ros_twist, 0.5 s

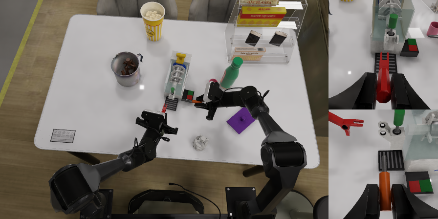R 402 -91 128, 16 75 -65, 98 -21 0, 11. L 331 61 137, 84 -22 -50, -23 -97 4, 13. Camera 13 40 978, 38 1 -92, 6 -100 1

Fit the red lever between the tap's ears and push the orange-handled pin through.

right_twist: {linear: {x: 0.000, y: 0.000, z: 0.000}, angular: {x: 0.00, y: 0.00, z: 0.00}}
right_gripper: {position: 0.000}
left_twist: {linear: {x: 0.002, y: -0.014, z: -0.014}, angular: {x: 0.03, y: 0.03, z: 0.06}}
left_gripper: {position: 0.000}
